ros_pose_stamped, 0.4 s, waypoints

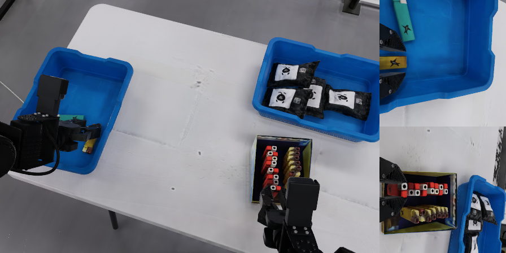R 393 -25 88, 69 17 -70, 24 -97 0, 23. L 430 446 41, 58 -6 -81, 2 -100 8, 36. Camera 126 82 874, 42 14 -90, 31 -95 0
right_pose: {position: {x: 0.3934, y: -0.0246, z: 0.0883}, orientation: {x: -0.916, y: -0.111, z: -0.382, w: 0.048}}
right_gripper: {position: 0.0231}
left_pose: {position: {x: 0.4303, y: 0.4458, z: 0.0415}, orientation: {x: 0.952, y: 0.022, z: 0.302, w: 0.036}}
left_gripper: {position: 0.0360}

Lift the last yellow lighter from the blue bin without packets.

right_pose: {position: {x: 0.3997, y: -0.0222, z: 0.0831}, orientation: {x: -0.916, y: -0.111, z: -0.382, w: 0.049}}
right_gripper: {position: 0.0119}
left_pose: {position: {x: 0.4328, y: 0.4444, z: 0.0307}, orientation: {x: 0.953, y: 0.022, z: 0.301, w: 0.036}}
left_gripper: {position: 0.0370}
